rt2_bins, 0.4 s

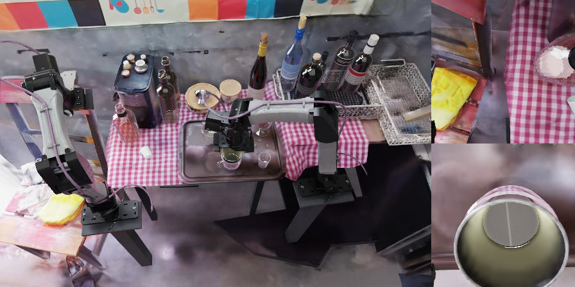R 140 -64 125, 12 2 -99, -14 -99 -4, 90. L 276 446 297, 45 0 -89, 1 -100 1, 90. Camera -446 76 1081, 54 -7 -84, -13 -99 0

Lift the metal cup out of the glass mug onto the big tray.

0 128 127 120 123 129 127 0 128 128 128 128 128 128 0
